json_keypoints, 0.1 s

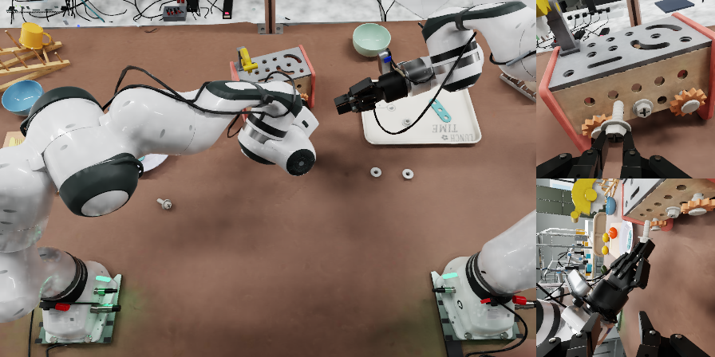R 433 -184 228, -17 93 -32, 15 -30 -94, 45. L 487 -2 123, 81 16 -57, 6 -98 -19, 19. Camera -188 -2 1049, 44 2 -90, -1 -100 -2
{"right": {"points": [453.2, -295.4, 266.9, 427.7, -174.1, 258.5, 437.4, -193.6, 197.5]}, "left": {"points": [390.7, -22.1, 191.1, 488.6, -21.6, 118.9, 486.1, 16.7, 126.5]}}

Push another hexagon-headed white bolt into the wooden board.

{"right": {"points": [453.3, -295.4, 266.9, 427.7, -174.1, 258.6, 437.3, -193.6, 197.4]}, "left": {"points": [404.0, -22.2, 188.9, 502.0, -12.0, 119.6, 501.0, 7.5, 124.0]}}
